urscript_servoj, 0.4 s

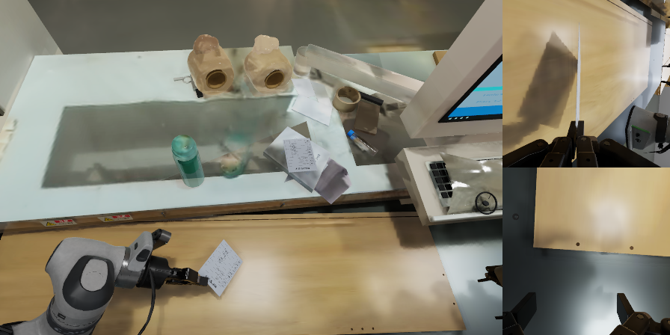R joints -47 -11 -13 -165 1 149 -151, 175 -627 80, 0 10 -99, 100 -1 0, 88. L joints -88 -43 97 -166 -20 152 31, 292 153 98, -15 -80 -58, -7 -58 81, 4. Camera 174 53 893, 50 -7 -86, -10 -99 3
servoj([-0.8240, -0.1932, -0.2231, -2.8794, 0.0096, 2.6045, -2.6296]) # right
rq_move(2) # right
servoj([-1.5367, -0.7524, 1.6910, -2.8911, -0.3403, 2.6608, 0.5388]) # left
rq_move(244) # left

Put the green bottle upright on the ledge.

rq_move(1) # right
servoj([-1.6467, -0.7918, 1.8498, -2.8436, -0.3329, 2.7060, 0.6295]) # left
rq_move(180) # left
